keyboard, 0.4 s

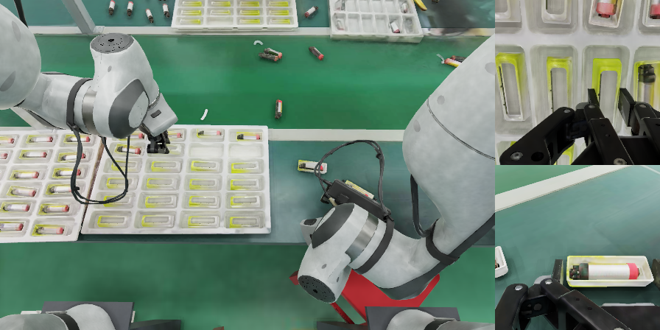R 288 700 271, 51 48 72, 82 0 -58, 85. L -230 673 396, 0 100 0, 1 0 100, 26. Camera 714, 0 89 45, 100 0 0

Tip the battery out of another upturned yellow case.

R> r7 w1 x49 L> r6 z15
